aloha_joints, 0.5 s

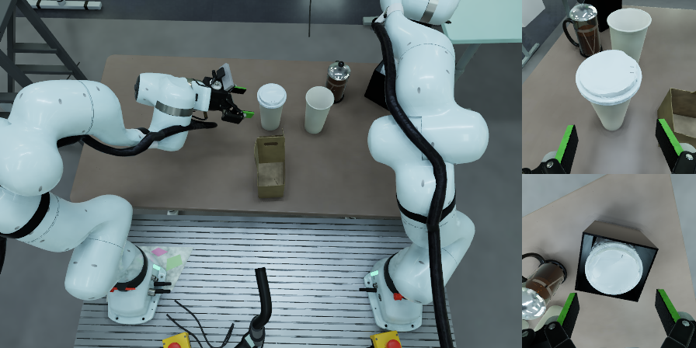R joints -129 -29 114 -89 27 100 5, 634 -418 207, 0 0 -100, -35 -94 0, 89. L joints -97 -21 66 -140 -82 157 123, 472 65 159, 25 -82 -51, -96 -29 0, 89. Camera -249 10 1164, 43 1 -90, 3 -100 0
[-1.695, -0.362, 1.145, -2.448, -1.435, 2.743, 2.149, 1.00, -2.252, -0.503, 1.986, -1.559, 0.474, 1.743, 0.096, 1.00]

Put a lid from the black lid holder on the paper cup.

[-1.713, -0.346, 1.173, -2.440, -1.463, 2.732, 2.177, 0.99, -2.252, -0.503, 1.986, -1.559, 0.474, 1.743, 0.096, 1.00]
